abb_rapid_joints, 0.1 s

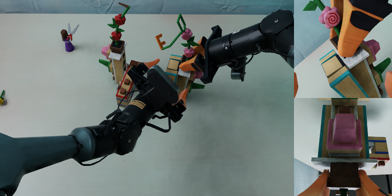R joints 2 102 -74 51 61 88, 380 -129 188, 21 67 -71, -95 30 0, 31. L joints -59 105 -53 -40 -36 49, 334 -78 177, 79 -54 -28, -61 -69 -40, 99. Camera -11 -3 706, 48 -3 -88, -2 -100 2
T_ROB_R: MoveAbsJ [2.0,101.8,-74.2,50.5,61.0,88.1], vmax, fine, tool0;
T_ROB_R: g_MoveTo 31.1;
T_ROB_L: MoveAbsJ [-59.4,104.6,-53.5,-39.6,-35.8,49.4], vmax, fine, tool0;
T_ROB_L: g_MoveTo 99.4;

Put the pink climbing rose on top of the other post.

T_ROB_R: MoveAbsJ [1.8,102.4,-76.0,50.8,61.8,88.2], vmax, fine, tool0;
T_ROB_R: g_MoveTo 0.0;
T_ROB_L: g_MoveTo 99.8;
